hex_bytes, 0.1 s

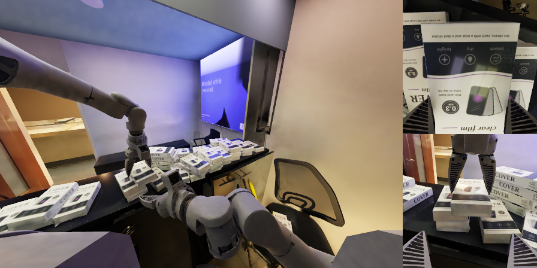R -191 367 378, -67 37 64, 69 0 72, 113. L -348 381 534, -21 96 18, -68 -2 -73, 101. Base. Camera 481, 0 31 95, 100 1 0

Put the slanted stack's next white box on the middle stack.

8008008008008008000CC7928B782580C7FD8172FE800800800
